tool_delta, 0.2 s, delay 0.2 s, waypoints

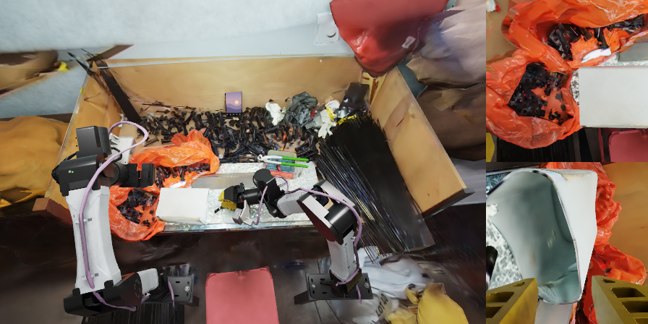R -69 892 364, -97 25 -7, -25 -95 16, 33. L -315 662 351, -2 89 46, 100 2 1, 94. Camera 972, 0 86 51, 100 0 0

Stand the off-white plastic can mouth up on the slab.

R496506547500500500501 L500500500
